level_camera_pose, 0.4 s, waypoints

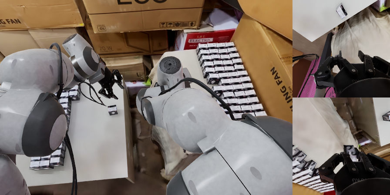R 107 847 416, 9 98 17, -91 2 41, 32. L -133 868 441, 45 87 -22, 44 0 90, 59. Camera 1136, 0 90 43, 100 0 0
R527712354509598517409502541032 L467717360545587478544500590059

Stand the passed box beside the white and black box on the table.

R509712342498598518401501485000 L482702358536586465569500572060
